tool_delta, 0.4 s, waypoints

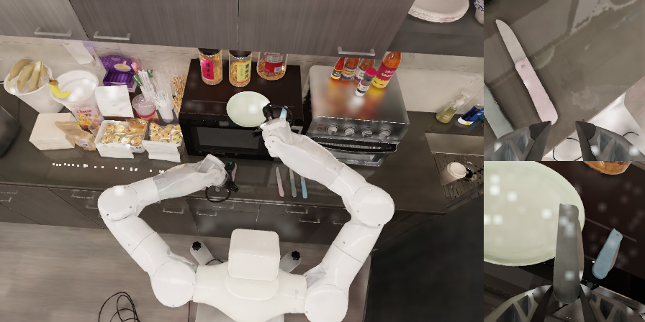R 132 852 649, 5 69 72, 94 -28 20, 20. L -21 1128 524, 28 93 23, 76 -7 -64, 19. Camera 1216, 2 87 50, 100 -2 0

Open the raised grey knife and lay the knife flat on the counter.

R409530491495522453480 L525515459489503530499
